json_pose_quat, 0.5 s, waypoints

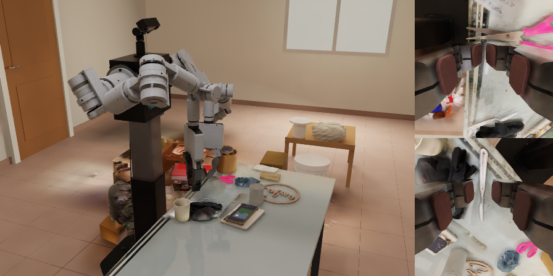R 342 -204 80, -1 0 -100, -61 79 1, 41. L 314 49 11, 1 -13 -99, 100 5 0, 21. Camera 939 -1681 895, -32 88 -34, 94 34 0
{"right": {"position": [0.342, -0.204, 0.080], "rotation": [0.005, 0.323, -0.946, -0.002], "gripper": 0.041}, "left": {"position": [0.314, 0.049, 0.011], "rotation": [0.049, 0.687, 0.724, -0.043], "gripper": 0.021}}

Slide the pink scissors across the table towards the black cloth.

{"left": {"position": [0.310, 0.054, 0.009], "rotation": [0.045, 0.709, 0.702, -0.047]}}
